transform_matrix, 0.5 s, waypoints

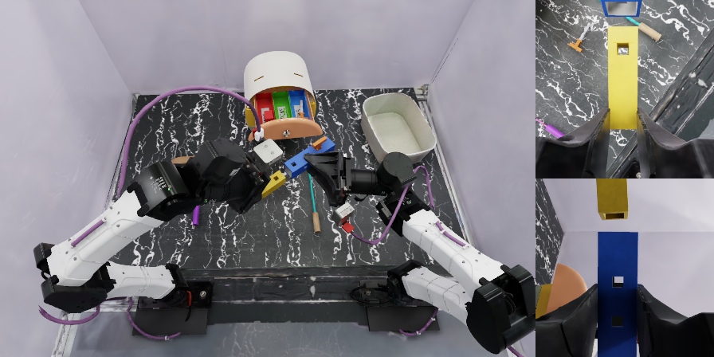R 231 -52 310, 9 100 2, -2 -2 100, 32. L 158 68 317, 46 -59 -67, -80 -59 -3, 24. Camera -178 25 951, 50 2 -86, 0 -100 -3
right matrix: -0.996 -0.022 0.092 0.231 0.092 -0.022 0.995 -0.052 -0.019 1.000 0.024 0.310; gripper: 0.032
left matrix: 0.380 -0.804 0.458 0.158 -0.550 -0.594 -0.587 0.068 0.744 -0.029 -0.668 0.317; gripper: 0.024

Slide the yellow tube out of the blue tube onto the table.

right matrix: -0.996 -0.024 0.089 0.230 0.090 -0.023 0.996 -0.052 -0.022 0.999 0.026 0.311; gripper: 0.000
left matrix: 0.388 -0.796 0.464 0.159 -0.546 -0.604 -0.580 0.068 0.743 -0.029 -0.669 0.318; gripper: 0.000
